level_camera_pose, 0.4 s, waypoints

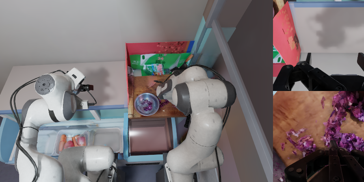R 234 1115 582, -1 100 2, -74 -2 67, 0. L -313 731 448, 0 88 48, -100 2 -3, 87. Camera 1136, -2 86 51, 100 2 0
R558779396499600502426498567000 L422683362500588548400502497087

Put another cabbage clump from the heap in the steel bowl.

R553780399500600500420500560000
